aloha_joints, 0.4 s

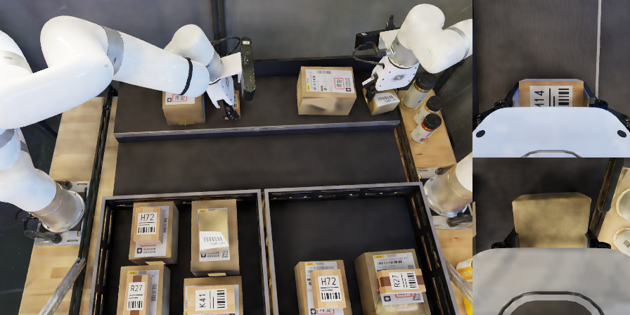R joints 107 19 -168 25 3 43 18, 282 -382 114, 0 0 -100, 15 -99 0, 63. L joints 27 15 3 57 -28 24 54, 271 50 106, 0 -34 -94, -100 -1 0, 76. Camera -321 50 988, 43 0 -90, -4 -100 -2
[0.470, 0.268, 0.055, 0.992, -0.493, 0.426, 0.942, 0.85, 1.874, 0.324, -2.936, 0.435, 0.052, 0.743, 0.323, 0.71]

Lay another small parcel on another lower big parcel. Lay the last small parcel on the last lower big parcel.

[0.469, 0.262, 0.057, 0.992, -0.488, 0.432, 0.938, 0.78, 1.875, 0.338, -2.939, 0.436, 0.059, 0.748, 0.318, 0.59]
